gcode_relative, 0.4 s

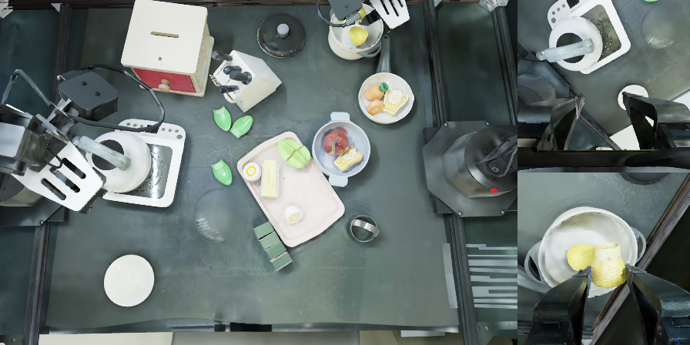R 326 -234 93, 20 15 -97, 85 47 24, 31. L -52 236 243, -1 2 -100, -63 -78 -1, 42. Camera -141 -11 708, 20 -1 -98, -2 -100 1

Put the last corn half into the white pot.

T1 G91 G1 X-6.1 Y2.9 Z-9.4 A8.0 B6.6 C-11.0 S19.7
T2 G91 G1 X0.0 Y0.0 Z0.0 A0.0 B0.0 C0.0 S42.5
